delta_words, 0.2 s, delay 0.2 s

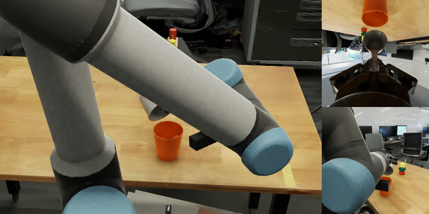R 24 546 853, -55 15 82, -83 0 -55, 18. Camera 757, 0 58 82, 100 0 0

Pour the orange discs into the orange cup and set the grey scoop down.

R left 14 up 12 away 6 tipnear 6 tipright 4 close 18
